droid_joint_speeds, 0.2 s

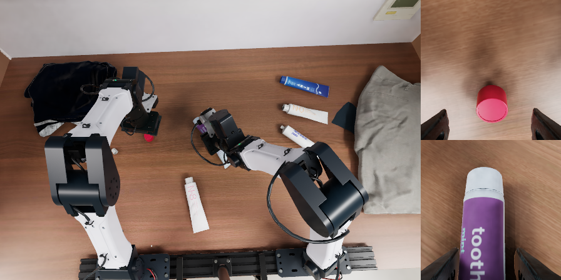R joints 34 116 60 8 -1 0, 400 25 20, 54 39 -74, 57 -82 -2, 42. L joints -3 123 92 -59 -1 9, 407 228 44, 2 0 -100, -20 -98 -1, 64. Camera 72 27 796, 36 -1 -93, -4 -100 -1

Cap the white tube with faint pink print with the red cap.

[-0.01, -0.16, 0.05, -0.18, 0.00, 0.00, 0.53, 0.00, 0.08, -0.11, 0.17, 0.00, 0.00, 0.30]
